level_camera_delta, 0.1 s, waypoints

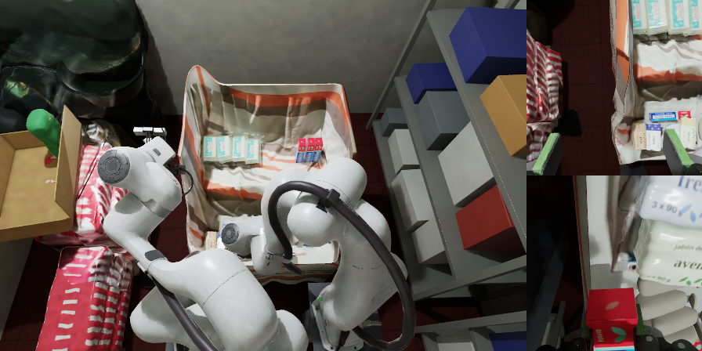R 21 1280 334, 33 94 5, -13 -1 99, 35. L -291 848 477, -1 88 47, 100 0 2, 91. Camera 1240, 1 88 48, 100 -1 0

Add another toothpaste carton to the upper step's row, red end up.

R509487499499500497465 L499501499500500500500
